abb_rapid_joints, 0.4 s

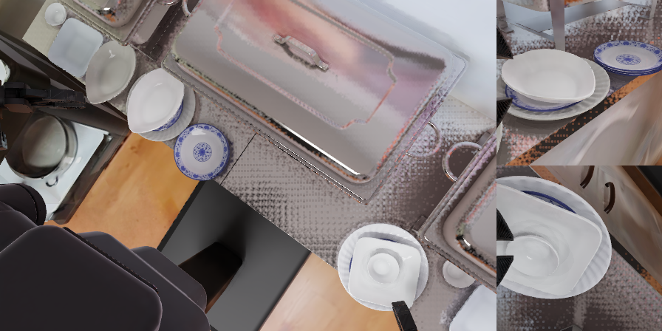R joints 29 -131 60 -123 29 5 -48, 193 -416 107, 42 47 -78, 48 61 63, 14. L joints 76 53 61 -89 -85 -68 47, 143 478 130, 53 -65 -54, -37 40 -84, 37. Camera 299 -114 862, -6 18 -98, 57 -80 -18
T_ROB_R: MoveAbsJ [29.2,-131.3,59.8,-123.0,29.0,5.4,-47.8], vmax, fine, tool0;
T_ROB_R: g_MoveTo 14.5;
T_ROB_L: MoveAbsJ [76.3,52.6,60.6,-88.9,-84.5,-68.2,47.1], vmax, fine, tool0;
T_ROB_L: g_MoveTo 36.6;

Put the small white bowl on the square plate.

T_ROB_R: MoveAbsJ [26.1,-138.5,68.5,-123.8,30.9,2.9,-55.8], vmax, fine, tool0;
T_ROB_R: g_MoveTo 38.2;
T_ROB_L: g_MoveTo 37.9;
